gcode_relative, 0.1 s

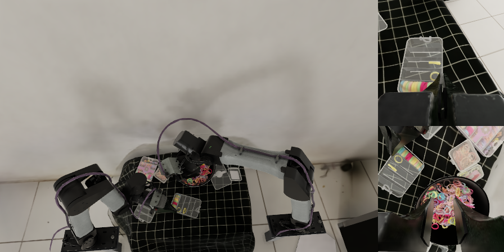R 200 28 129, -5 55 -83, 93 33 16, 33. L 82 74 26, -34 -91 -24, -94 35 1, 1. Camera -137 14 993, 54 -2 -84, -7 -100 -2

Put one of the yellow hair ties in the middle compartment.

T1 G91 G1 X11.5 Y-3.5 Z-1.6 A-2.7 B-1.0 C2.4 S32.2
T2 G91 G1 X0.0 Y0.0 Z0.0 A0.0 B0.0 C0.0 S0.0
